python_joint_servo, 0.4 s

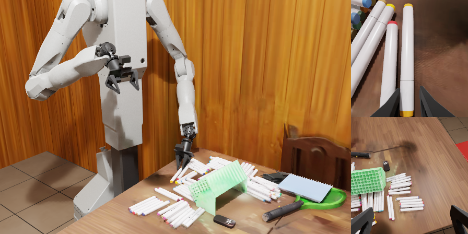R joints 14 -31 10 142 -69 -54 -60, 439 -213 522, 78 1 -63, 0 -100 -2, 89. L joints 1 34 -50 -71 11 2 19, 378 119 16, 34 -59 -73, -87 -50 0, 23. Torso joints -37. Base. Head 8 66. Camera 1682 -940 920, -74 58 -34, 62 79 0
right.servo_j([0.237, -0.540, 0.170, 2.471, -1.196, -0.949, -1.040])
right.gripper.move(0.089)
left.servo_j([0.025, 0.586, -0.867, -1.232, 0.190, 0.037, 0.338])
left.gripper.move(0.023)
torso.move(-0.037)
base.move(0.000, 0.000, 0.000)
head.move(0.143, 1.159)

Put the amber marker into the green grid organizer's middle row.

left.servo_j([0.026, 0.584, -0.867, -1.227, 0.189, 0.033, 0.338])
left.gripper.move(0.021)
